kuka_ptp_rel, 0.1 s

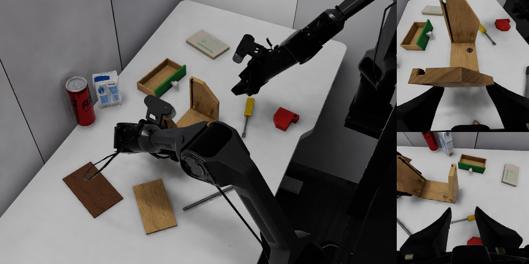R joints 48 88 -48 -53 35 82, 307 -112 145, 62 6 -78, 8 -100 0, 45. L joints -10 128 -90 -49 62 113, 407 83 68, -7 -67 -74, -99 10 0, 88. Camera -14 731 1023, 30 -57 -77, -89 -46 0

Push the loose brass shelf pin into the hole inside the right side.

R: PTP_REL {A1 -0.40, A2 -1.50, A3 1.85, A4 -1.56, A5 -1.14, A6 0.68}
R: GRIP(46.2)
L: PTP_REL {A1 -0.01, A2 0.11, A3 -0.21, A4 0.09, A5 0.13, A6 -0.04}
L: GRIP(77.5)
